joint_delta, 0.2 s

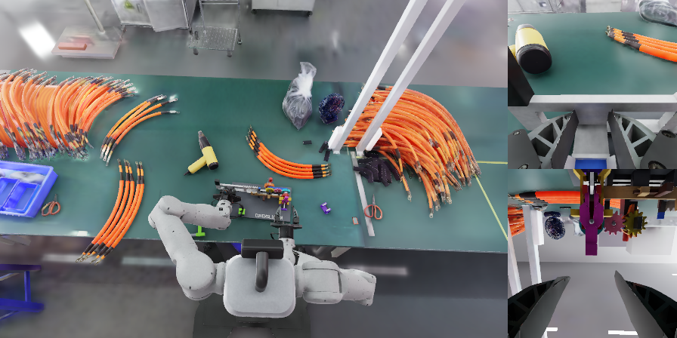R joints -88 -41 21 -117 -163 18 73, 374 -136 161, 100 -4 2, 4 100 1, 59. L joints 13 -53 45 -95 -102 -34 46, 524 164 40, 86 -5 -50, -6 -100 0, 33. Camera -104 26 1395, 48 0 -88, 3 -100 1

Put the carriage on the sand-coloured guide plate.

R500500500500500500500499 L502491497499499498508467
